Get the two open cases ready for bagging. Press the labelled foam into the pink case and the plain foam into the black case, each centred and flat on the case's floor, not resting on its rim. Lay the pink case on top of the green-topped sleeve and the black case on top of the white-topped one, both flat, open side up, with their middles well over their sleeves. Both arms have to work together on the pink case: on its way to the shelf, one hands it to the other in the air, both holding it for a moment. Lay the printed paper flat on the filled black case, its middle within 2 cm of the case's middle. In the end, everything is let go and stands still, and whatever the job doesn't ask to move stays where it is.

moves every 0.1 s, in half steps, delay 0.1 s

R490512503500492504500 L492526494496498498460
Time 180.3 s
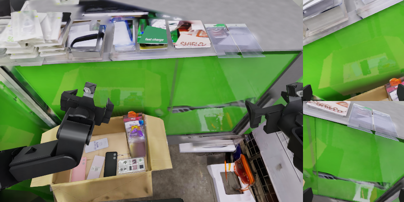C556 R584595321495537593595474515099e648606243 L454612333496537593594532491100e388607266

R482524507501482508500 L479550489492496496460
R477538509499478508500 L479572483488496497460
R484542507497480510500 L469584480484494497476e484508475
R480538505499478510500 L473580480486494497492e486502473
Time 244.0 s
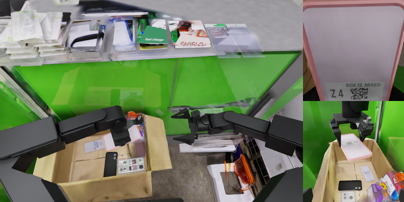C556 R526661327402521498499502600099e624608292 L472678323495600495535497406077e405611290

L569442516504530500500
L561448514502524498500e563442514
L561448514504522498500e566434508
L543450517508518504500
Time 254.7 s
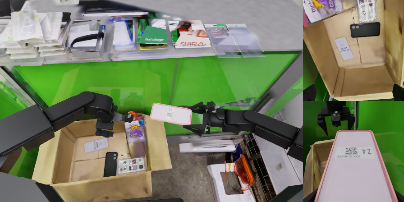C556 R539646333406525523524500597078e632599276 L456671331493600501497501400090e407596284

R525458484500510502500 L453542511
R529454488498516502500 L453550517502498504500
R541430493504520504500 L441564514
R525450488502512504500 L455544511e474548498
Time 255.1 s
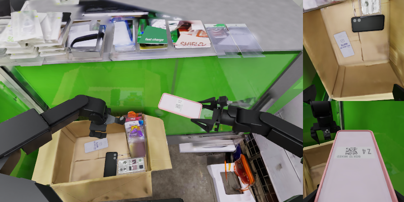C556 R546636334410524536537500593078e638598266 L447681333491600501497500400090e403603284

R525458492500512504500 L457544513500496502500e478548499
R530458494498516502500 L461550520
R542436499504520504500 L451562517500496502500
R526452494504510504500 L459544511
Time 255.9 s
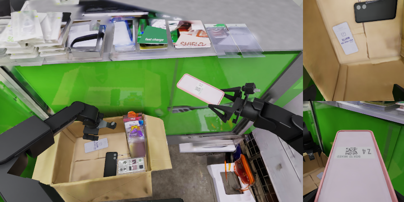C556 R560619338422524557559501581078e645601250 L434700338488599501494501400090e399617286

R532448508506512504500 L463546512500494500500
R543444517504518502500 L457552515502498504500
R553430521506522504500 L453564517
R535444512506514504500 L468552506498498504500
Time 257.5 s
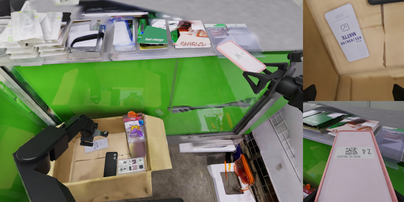C556 R587596352449523583585502552077e645600244 L417742345485599502494501400090e404644293

R508464504506504500500e498496504 L498580506
R506470502 L494572506
R498480500 L494570502
L492564501
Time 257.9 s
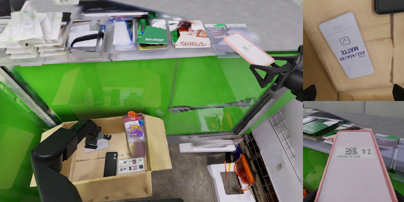C556 R590590353451520585587501550077e645599244 L418756346486599502494501400090e411653297

R494504502 L494556502500498506500
R494506500 L494534500
R494506500 L494528500
R494502500 L494528504
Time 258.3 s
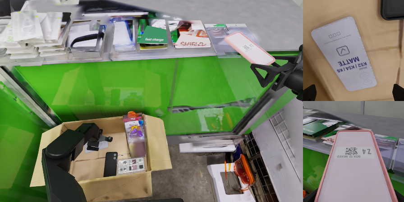C556 R590590353451520585587501550077e645599244 L418764347485599502495501400090e416659299

R494502500 L496532500
R494502500 L500530498
R494502500 L496522500
R494502500 L494520500
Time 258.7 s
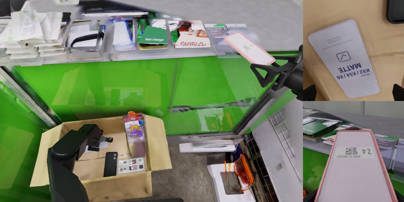C556 R590590353451520585587501550077e645599244 L418769347485599502495501400090e419662300

R494502500 L496520500
R494500500 L498522498
R494500500 L500522498
R494500498 L498514498
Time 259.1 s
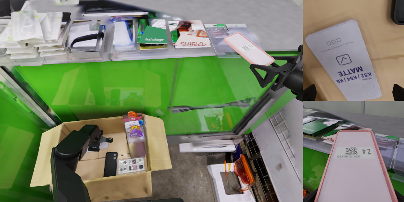C556 R590590353451521585587501550077e645599244 L418772347485599502496501400090e422664301

R494498498 L496510498
R496498498 L496506500
R496500498 L498506498
R496498498 L500506498
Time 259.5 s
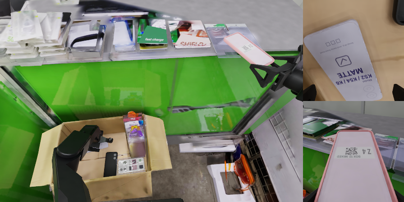C556 R590590353451521585587501550077e645599244 L417772347485599502496501400090e423665301

R496498498 L502506498
R496498498 L502506498
R496498500 L502506498
R496498500 L502506498
L500506498
L498504498
hold
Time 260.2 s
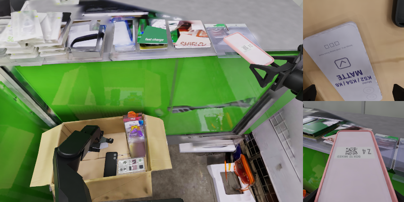C556 R590590353451521585587501550077e645599244 L418773347484599502495501400090e423665301

hold
hold
L498506502500502500460
L496512502500502500460
L496512500500500502460
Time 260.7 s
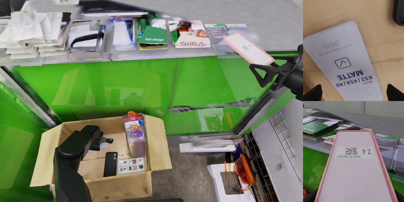C556 R590590353451521585587501550077e645599244 L417773347484599502494501400066e424666302

L496512500500500502476
L496512502500500500492
L496510502
L496512502
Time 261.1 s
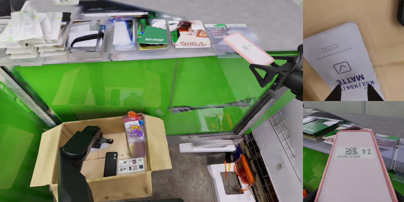C556 R590590353451521585587501550077e645599244 L417776348484599502494501400031e427668302

L496514502
L496512500
L498512498
L498512500
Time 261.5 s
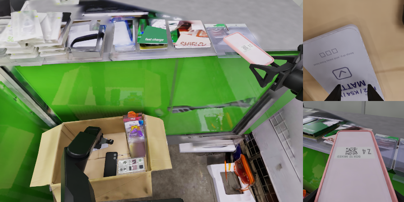C556 R590590353451521585587501550077e645599244 L417778348484599502494501400031e430670302

L498510500
L500512500
L500514500
L500514498
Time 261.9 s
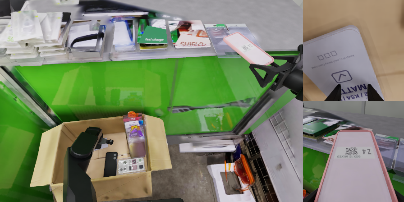C556 R590590353451521585587501550077e645599244 L416779348484599502494501400031e432672303

L500500500
L500500500
L502498500
L500496502
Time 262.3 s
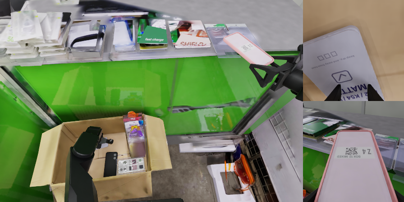C556 R590590353451521585587501550077e645599244 L416780349484599502494501400031e434673303

hold
hold
L504498494
L507496486
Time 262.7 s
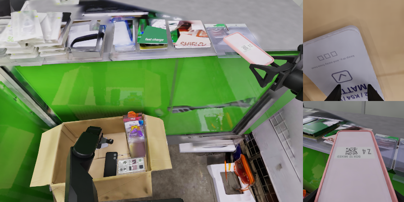C556 R590590353451521585587501550077e645599244 L415779349481598502494501400031e433672303

L521498481
L518498475499498492500
L517498477500498494500
L517500477500500494500
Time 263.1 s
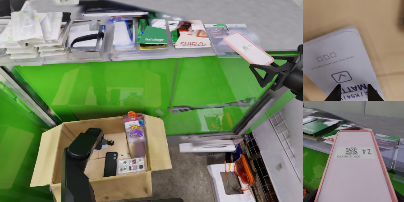C556 R590590353451521585587501550077e645599244 L417779347480598503494502400031e429671302

L515500483498500494500
L513500491498500494500
L510498495498498494500
L508500495498498494500
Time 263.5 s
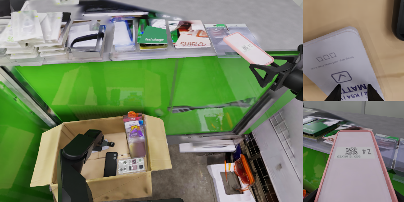C556 R590590353451521585587501550077e645599244 L418779345480598503493502400031e425670301

L510480495498498494500
L508462497
L510462497501488490500
L505468512505478488500
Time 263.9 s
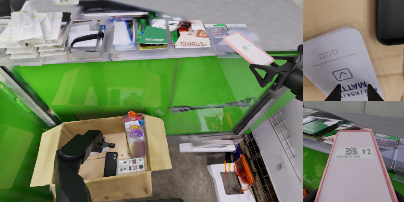C556 R590590353451521585587501550077e645599244 L419778342482598500495500400031e423669300

L505480514507476488500
L503486510505476490500
L494492506503480492500
L488494505502484494500
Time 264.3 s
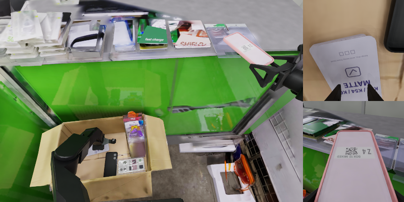C556 R590590353451521585587501550077e645599244 L423774344488599501508502400031e420667299

L484496503502488498500
L486502499502492498500
L488506495500494498500
L486508495
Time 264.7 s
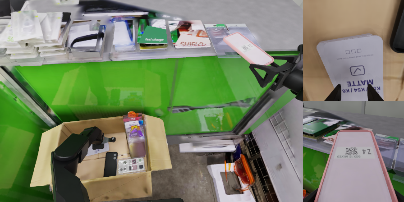C556 R590590353451521585587501550077e645599244 L422774345489599501512502401031e420667299

L500500500500500500500
L500500500
hold
hold
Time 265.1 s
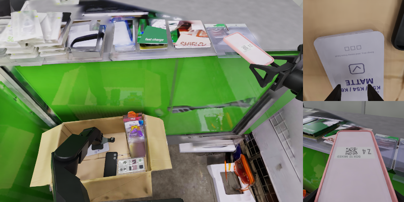C556 R590590353451521585587501550077e645598245 L421775345489599501513502401031e420668299

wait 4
R498508526500510500500 L500498500500500500540
R495514552500518500500 L500500500500500500540
R486524567496520496500 L502506498500498498540
R489526571496520496500 L502514496500498498525
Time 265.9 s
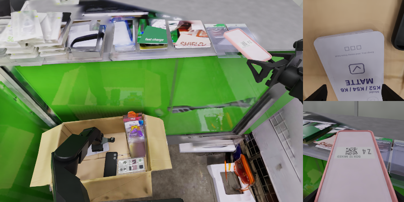C556 R589590360458519589590501543077e642595248 L421775345489599501513502401069e420668299

R500526570498520498500 L501520492498498498513
R505528572498524500500 L494520494
R505528574496526500500 L500518502
R499526574496522498500e460484568 L506516504
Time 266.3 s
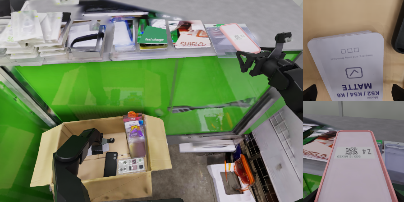C556 R587595375474520594596500527077e634587260 L421777344491600501515502401088e421670299

R499524576498522498500e460492570 L502520498
R503518576500524502500 L498520496
R499508574502522500500 L496520498
R494512562504516500500 L500512500
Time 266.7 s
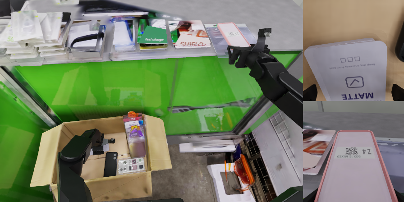C556 R586600388487522597599499513077e626585272 L421780344492600501515502401088e424671299

R503526552502514500500 L500508500
R509534541498512502500e489528541 L500504498
R510530529500508502500e502532530 L498504498
R505522516 L500504498
